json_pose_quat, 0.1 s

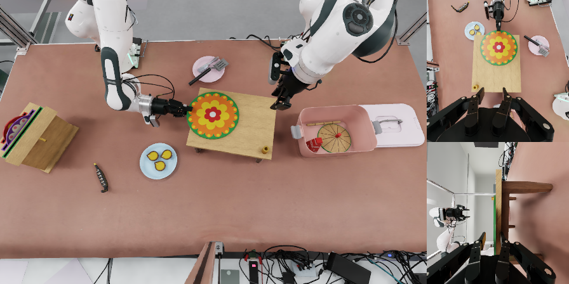R 400 -90 172, 18 98 -1, 0 -1 -100, 40. L 475 236 382, -5 -24 -97, -98 18 0, 50. Camera 869 35 1046, -34 -2 -94, 0 100 -2
{"right": {"position": [0.400, -0.090, 0.172], "rotation": [0.702, -0.706, 0.065, -0.065], "gripper": 0.040}, "left": {"position": [0.475, 0.236, 0.382], "rotation": [0.096, 0.635, -0.763, 0.077], "gripper": 0.050}}

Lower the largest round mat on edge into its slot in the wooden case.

{"right": {"position": [0.400, -0.091, 0.173], "rotation": [0.704, -0.704, 0.066, -0.064], "gripper": 0.000}}
